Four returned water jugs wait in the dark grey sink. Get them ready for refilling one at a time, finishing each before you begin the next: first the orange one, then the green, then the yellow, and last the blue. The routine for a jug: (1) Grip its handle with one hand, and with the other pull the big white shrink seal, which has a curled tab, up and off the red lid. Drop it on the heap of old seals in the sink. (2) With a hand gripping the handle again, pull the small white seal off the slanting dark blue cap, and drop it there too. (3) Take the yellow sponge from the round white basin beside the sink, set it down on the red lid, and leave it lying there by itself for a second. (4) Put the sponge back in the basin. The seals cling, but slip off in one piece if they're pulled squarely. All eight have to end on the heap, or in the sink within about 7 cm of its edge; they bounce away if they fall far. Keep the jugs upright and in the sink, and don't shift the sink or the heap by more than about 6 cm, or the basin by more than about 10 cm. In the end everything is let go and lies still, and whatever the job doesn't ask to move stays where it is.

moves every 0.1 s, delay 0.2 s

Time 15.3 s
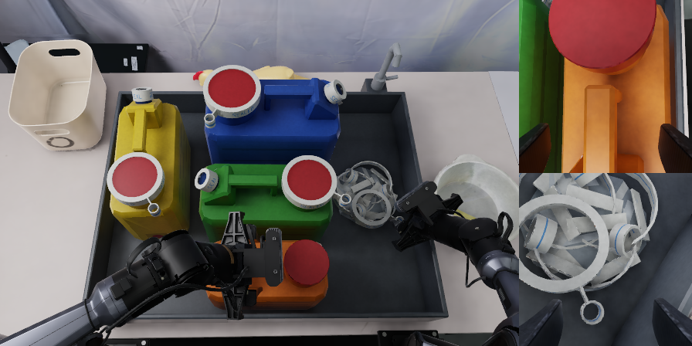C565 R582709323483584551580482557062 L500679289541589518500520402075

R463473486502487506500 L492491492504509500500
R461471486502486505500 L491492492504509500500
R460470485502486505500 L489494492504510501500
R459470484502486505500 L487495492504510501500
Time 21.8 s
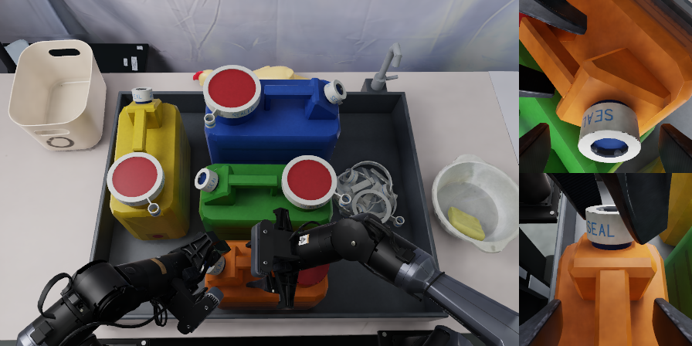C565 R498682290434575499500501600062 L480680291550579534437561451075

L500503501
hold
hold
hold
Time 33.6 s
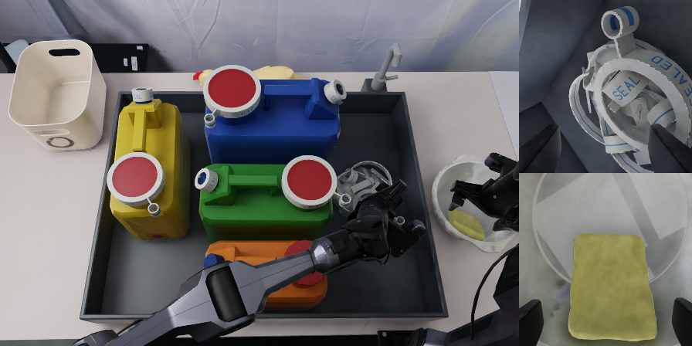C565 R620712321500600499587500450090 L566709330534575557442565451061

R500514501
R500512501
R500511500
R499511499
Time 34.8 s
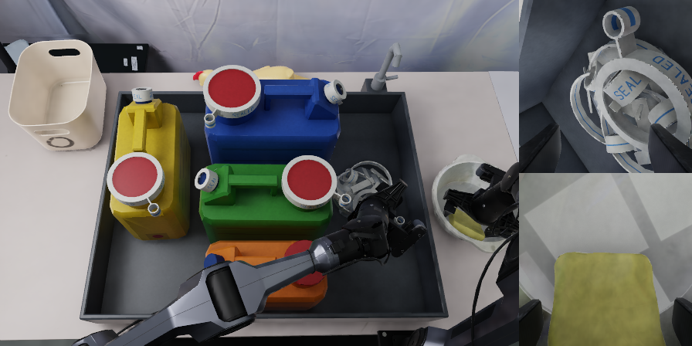C565 R621724322500600500586500449090 L566708330534574557442565451061

R497501499
R498501499
hold
hold
hold
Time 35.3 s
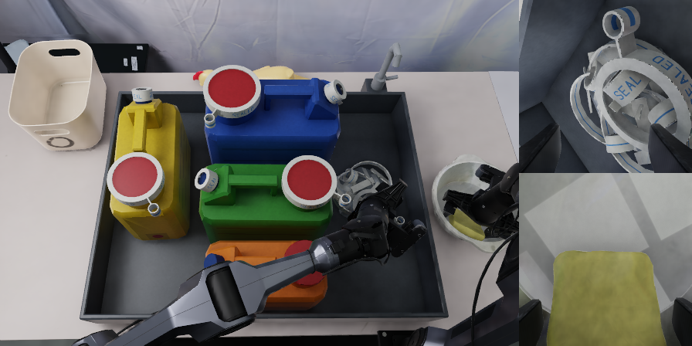C565 R621724321500600499586500449090 L566708330534574557442565451061

R499500500500501500495
R500500500500501500495
R500500500500500500492
R500500501500500500492
R500500501500500500492
R500500500500500500492
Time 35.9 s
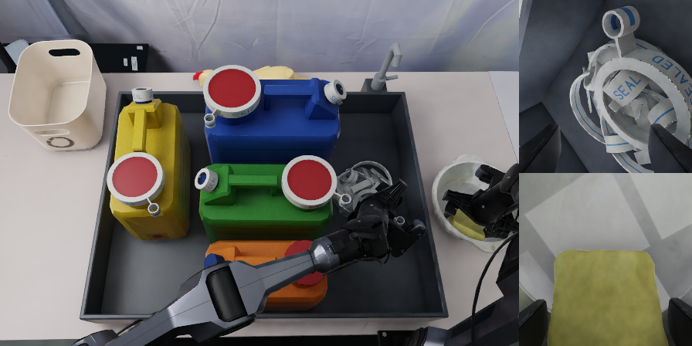C565 R620724321500600499586500449081 L566708330534574557442565451061

R500500500500500500492
R500500500500500500492
R500500501500500500492
R500500500500500500492
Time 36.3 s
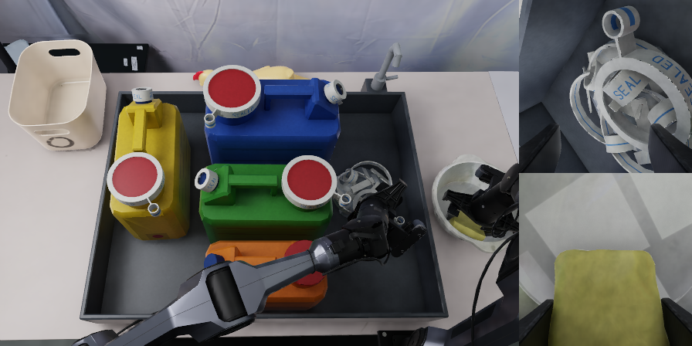C565 R620724321499600499586500449069 L566708330534574557442565451061

R500500500500500500492
R500500500500500500492
R500500500500500500495
R500500500500500500495
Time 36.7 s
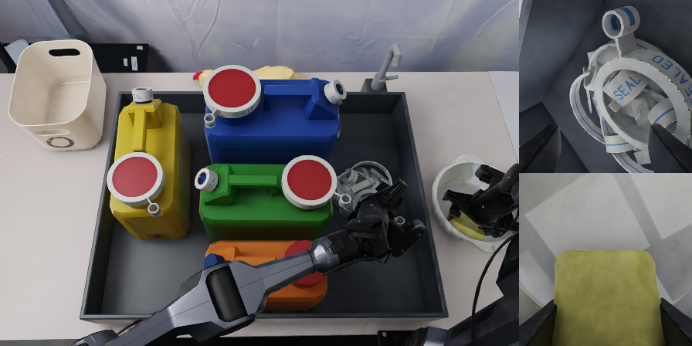C565 R620724321499600499586500449063 L566708330534574557442565451061

R500489500500500500506
R500478500
R500467500
R501460500
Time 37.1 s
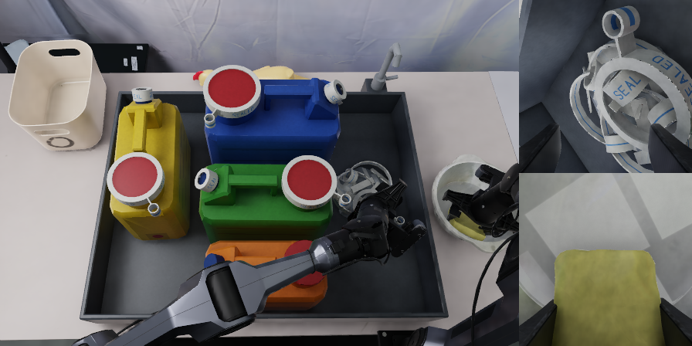C565 R620724321499600499586500449063 L566708330534574557442565451061

R498462499 L502493500501498498500
R496467498501499499500 L504485501502496496500
R491473496501498499500 L505472503502492492500
R486476495502497499500 L505463506503490490500
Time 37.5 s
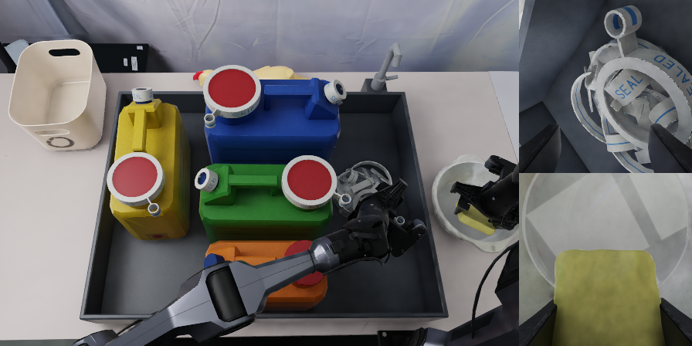C565 R621714322500600500586500449063 L566707331534574558443565450061

R485480496502497498500 L505463505503490490500
R481482494502496498500 L501463507502491489500
R479484493502496499500 L498464510502491488500
R479485492502495499500 L496465512501492489500
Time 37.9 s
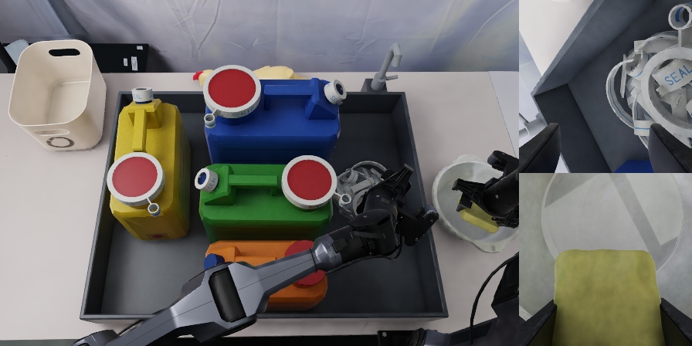C565 R618707321502600503587500450063 L567695333536568564455573448061

R477484492502495499500 L493459516502491487500
R475484491503495498500 L488457521501491486500
R475485492503495498500 L486462522501491487500
R474485491503494498500 L483460524501491487500
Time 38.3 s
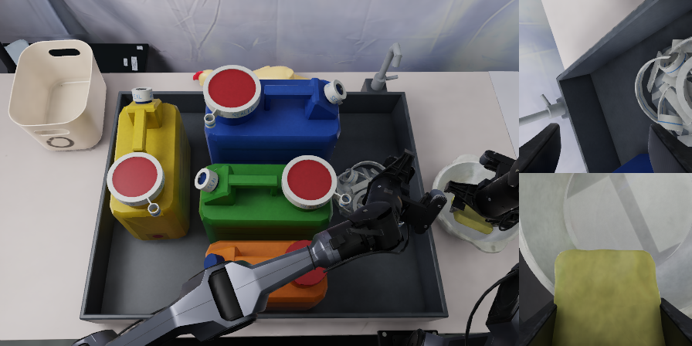C565 R613703320503600505589500454063 L568686336538563567467577446061

R473485491503494498500 L482458523501490486500
R474485490503494498500 L482460521500491487500
R471485489504493498500 L477462520499490488500
R468484487505492498500 L472463518498490489500
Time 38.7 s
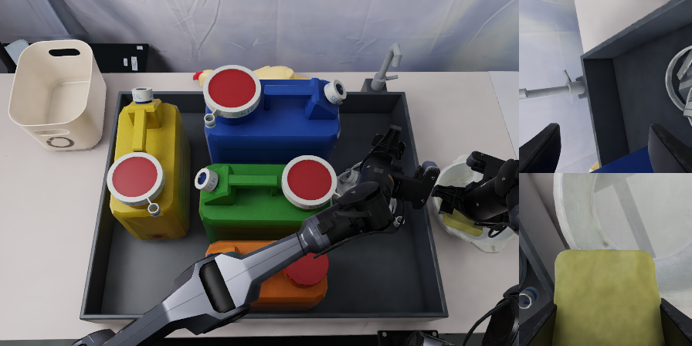C565 R604698317505599511592500460063 L562676344538558572484581443061

R475487489503494498500 L478472512497492491500
R474486489504494498500 L475476507496491493500
R470485488505493498500 L470480503494491494500
R465483485506491497500 L463482498493490495500
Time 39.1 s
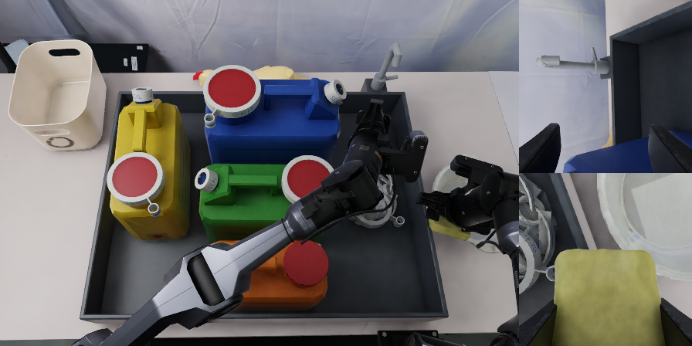C565 R594694314505599516594501467063 L554666350536555575497581442061

R464483484506490497500 L459482496493490496500
R465483484506490498500 L457485495493491497500
R466483484506490498500 L457488494493492497500
R466483483507490498500 L456490495493493497500
